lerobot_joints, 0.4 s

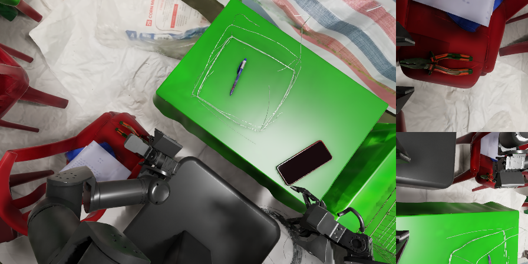R joints 16 -42 23 -139 9 43 60, 256 -81 129, 5 68 -73, 100 -8 0, 81. L joints 13 46 -58 -97 100 -63 75, 170 405 -93, 2 57 -82, 100 -3 0, 54. Camera 237 200 872, 9 6 -99, 51 -86 0
{"right_j1.pos": 16.3, "right_j2.pos": -42.2, "right_j3.pos": 22.5, "right_j4.pos": -139.2, "right_j5.pos": 8.8, "right_j6.pos": 43.4, "right_j7.pos": 60.2, "right_grip.pos": 77, "left_j1.pos": 12.5, "left_j2.pos": 45.8, "left_j3.pos": -57.6, "left_j4.pos": -97.0, "left_j5.pos": 99.8, "left_j6.pos": -63.3, "left_j7.pos": 74.6, "left_grip.pos": 51}

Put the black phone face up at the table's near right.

{"right_j1.pos": 16.3, "right_j2.pos": -42.2, "right_j3.pos": 22.5, "right_j4.pos": -139.2, "right_j5.pos": 8.8, "right_j6.pos": 43.4, "right_j7.pos": 60.2, "right_grip.pos": 76, "left_j1.pos": 12.7, "left_j2.pos": 45.8, "left_j3.pos": -57.5, "left_j4.pos": -97.3, "left_j5.pos": 99.7, "left_j6.pos": -63.1, "left_j7.pos": 75.0, "left_grip.pos": 52}
